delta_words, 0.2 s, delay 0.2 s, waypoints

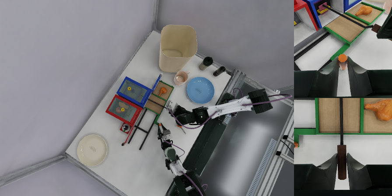R 161 914 83, -62 69 36, 46 -5 89, 18. L 85 923 -11, -26 14 96, 96 1 26, 16. Camera 986, 0 98 18, 100 0 0

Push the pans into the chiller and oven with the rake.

R left 21 up 11 away 2 tipnear 2 tipleft 3 close 18 L right 5 down 3 away 8 tipnear 1 cw 1 tipright 1 close 7
